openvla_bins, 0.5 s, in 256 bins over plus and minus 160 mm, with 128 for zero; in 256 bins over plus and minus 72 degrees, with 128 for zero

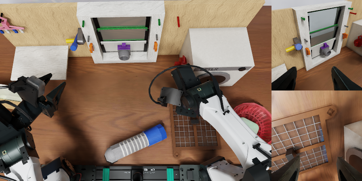R 180 41 836, 8 9 99, 19 -98 8, 47. L -230 -26 658, 50 -73 47, 86 48 -16, 47. Camera 914, 0 -33 -94

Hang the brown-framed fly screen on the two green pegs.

165 166 136 109 124 121 134 128 128 128 128 128 128 134
